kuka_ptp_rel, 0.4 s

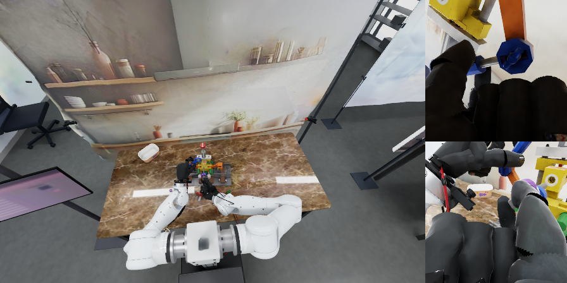R joints -49 -39 6 -131 137 -43 -28, 384 -7 253, 98 8 18, -7 -70 71, 9, tips 17 -134 201, 20 -151 184, -24 -127 100, -12 -128 91, 9 -120 81. L joints 82 -63 -50 -98 34 5 45, 490 46 294, 49 -87 1, 77 44 46, 14, tips -17 131 200, -10 147 189, -28 125 101, -16 123 93, 2 118 87. Camera -116 -40 1262, 62 -4 -79, -9 -100 -2

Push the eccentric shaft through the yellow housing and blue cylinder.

R: GRIP(0.0)
L: PTP_REL {A1 -2.89, A2 5.05, A3 2.92, A4 -3.82, A5 9.80, A6 7.59, A7 -8.20}
L: GRIP(0.0)
